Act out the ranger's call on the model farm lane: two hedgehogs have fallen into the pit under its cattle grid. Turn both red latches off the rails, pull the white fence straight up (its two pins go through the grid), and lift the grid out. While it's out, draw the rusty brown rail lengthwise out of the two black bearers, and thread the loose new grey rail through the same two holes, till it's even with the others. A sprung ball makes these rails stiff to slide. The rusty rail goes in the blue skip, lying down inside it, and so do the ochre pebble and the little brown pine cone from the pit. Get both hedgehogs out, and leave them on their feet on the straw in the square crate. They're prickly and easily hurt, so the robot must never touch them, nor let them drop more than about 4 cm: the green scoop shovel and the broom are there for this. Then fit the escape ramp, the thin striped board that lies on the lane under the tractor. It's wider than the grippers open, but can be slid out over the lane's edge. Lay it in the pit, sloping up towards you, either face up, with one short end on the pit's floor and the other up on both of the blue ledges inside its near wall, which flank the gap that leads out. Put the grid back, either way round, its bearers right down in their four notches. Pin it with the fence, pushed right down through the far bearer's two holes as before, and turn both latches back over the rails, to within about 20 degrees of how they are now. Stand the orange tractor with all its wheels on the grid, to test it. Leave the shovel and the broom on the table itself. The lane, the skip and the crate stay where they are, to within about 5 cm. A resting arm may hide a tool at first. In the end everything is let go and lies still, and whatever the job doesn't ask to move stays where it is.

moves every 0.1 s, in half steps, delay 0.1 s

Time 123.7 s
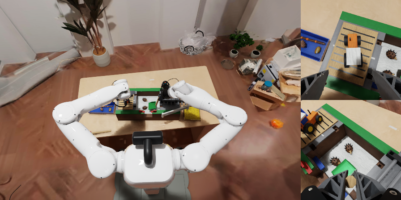C559 R507764419450579536570513570012e597701344 L448761415488593536595500531062e394685344

R500506503e497486503 L510502501
R502498504 L504502498
R500496506
R502496504
R500496506
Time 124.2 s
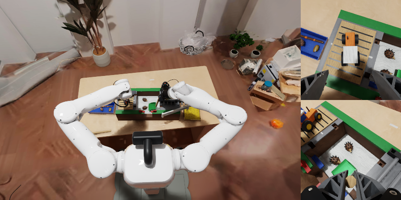C559 R508766419450579536570513570012e597699344 L449761415488593535595500532062e395685345

R500496506
R500498503
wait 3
R500504503500498500490
R500510503
R500514503500498500490
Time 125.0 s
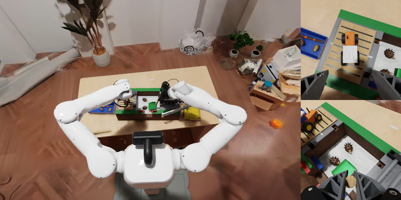C559 R507765420449578536570513570012e597699344 L449761414488593535595500532062e395685345

R500516500
R502518501497498500490
R501516498
R503516500
R500516500
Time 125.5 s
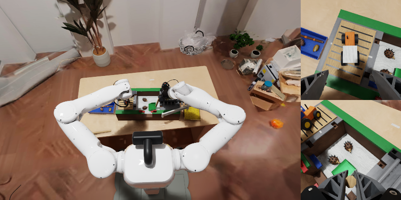C559 R508768420448578535569514571012e596700345 L449761414488593535595500532062e395685345

R501516498
R500516497
R501516498
R501516498
R500516500
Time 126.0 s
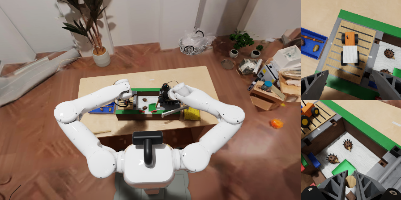C559 R508772420448578535569514571012e596701345 L449761414488593535595500532062e395685345

R498518499
R501516498
R500500500500500500490
R500500500
hold
